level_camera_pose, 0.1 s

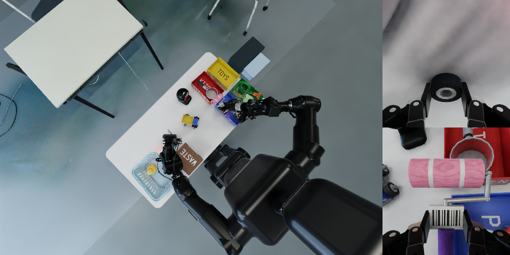R 216 920 241, -45 86 24, 72 19 67, 46. L -137 1031 15, 0 94 34, -100 0 1, 41. Camera 1047, 0 100 10, 100 0 0
R554730310455586524572519567046 L466758254500594534400500501041

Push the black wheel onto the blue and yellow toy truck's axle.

R559728313462590522573514567000 L465757254500594534400500501000
